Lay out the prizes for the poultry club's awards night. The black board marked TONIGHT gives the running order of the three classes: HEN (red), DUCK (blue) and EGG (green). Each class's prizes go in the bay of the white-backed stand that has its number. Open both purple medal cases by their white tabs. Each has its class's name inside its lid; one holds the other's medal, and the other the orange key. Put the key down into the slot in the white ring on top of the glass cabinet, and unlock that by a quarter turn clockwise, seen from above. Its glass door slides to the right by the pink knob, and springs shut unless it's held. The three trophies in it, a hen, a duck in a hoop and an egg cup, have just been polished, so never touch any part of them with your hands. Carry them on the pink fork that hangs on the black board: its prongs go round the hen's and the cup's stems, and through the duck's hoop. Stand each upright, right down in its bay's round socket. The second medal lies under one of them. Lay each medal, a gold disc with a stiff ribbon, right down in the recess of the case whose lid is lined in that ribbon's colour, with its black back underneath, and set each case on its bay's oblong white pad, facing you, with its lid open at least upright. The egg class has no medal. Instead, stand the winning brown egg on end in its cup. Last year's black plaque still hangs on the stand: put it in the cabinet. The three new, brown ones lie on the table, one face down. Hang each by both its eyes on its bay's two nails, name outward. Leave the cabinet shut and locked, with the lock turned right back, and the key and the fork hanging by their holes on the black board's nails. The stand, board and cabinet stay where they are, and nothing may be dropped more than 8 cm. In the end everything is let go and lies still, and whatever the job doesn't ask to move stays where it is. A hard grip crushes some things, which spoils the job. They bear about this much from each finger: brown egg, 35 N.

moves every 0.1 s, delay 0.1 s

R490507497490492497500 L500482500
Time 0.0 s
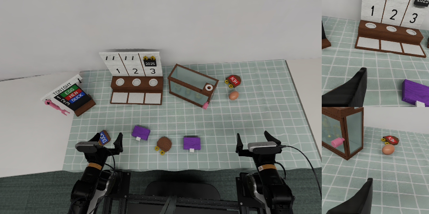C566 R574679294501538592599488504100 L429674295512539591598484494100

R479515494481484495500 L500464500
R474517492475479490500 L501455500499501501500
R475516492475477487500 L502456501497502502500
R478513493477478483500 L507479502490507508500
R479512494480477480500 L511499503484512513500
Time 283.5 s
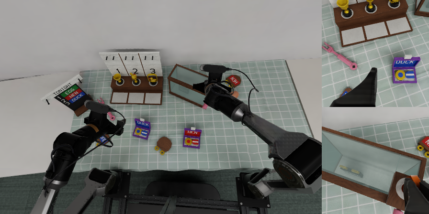C566 R537668347509576564599499486007 L440655306518579559595502468076

R499501499500471499494
R499501499500470499494
R499501499500470499494
R499501499501470499494
R498502498501470500494
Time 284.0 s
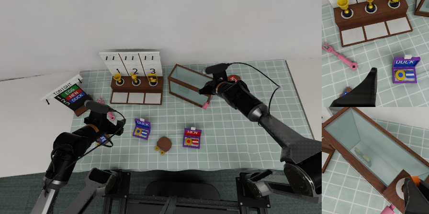C566 R537668347483577561596499527007 L440655306518579559595502468076

R498501498501471500494
R498501498501471500494
R498501497500470500494
R497501497500470500494
R497501497500470500494
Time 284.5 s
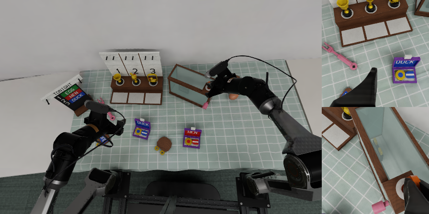C566 R536668346460577550577499563007 L440655306518579559595502468076

R497501497500472500494
R498501497499473500493
R498500497499477500493
R498500497499480501493
R499500497500484501493
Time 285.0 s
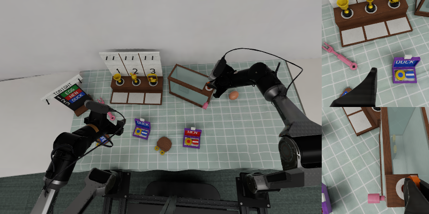C566 R536668346445577532549499587008 L440655306518579559595502468076

R499500498500486501493
R499500499500491501493
R499500499500495501493
R499500499501496501493
R499500499501497501494
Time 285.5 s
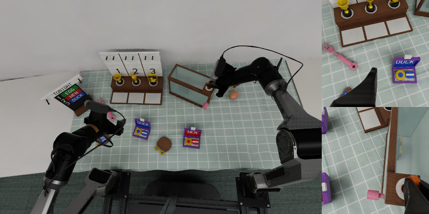C566 R536668346442577525539499592007 L440655306518579559595502468076

R499500499501497501494
R499500500501497501494
R499500499501497501528
R499500499501497501528
R499500499500497501519
R498499499
R498498499
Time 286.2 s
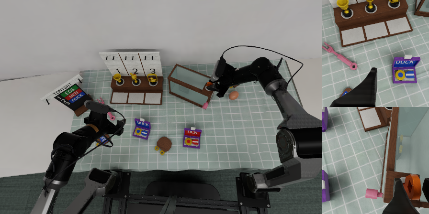C566 R536668346441577525537498593034 L440655306518579559595502468076

R498497499
R498497499
R498498499
R498498499
R498498499
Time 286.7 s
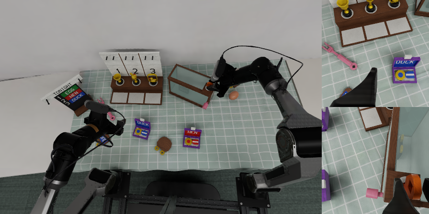C566 R536668346441577524537499593034 L440655306518579559595502468076

R498498499
R498498499
R497498499
R497498499
R498498500
R498498500
R498498500
R498498500
R498498500
R498498500
R508484497502502501500 L522493514504507495500
R517469493503503500500 L544485528509513491500
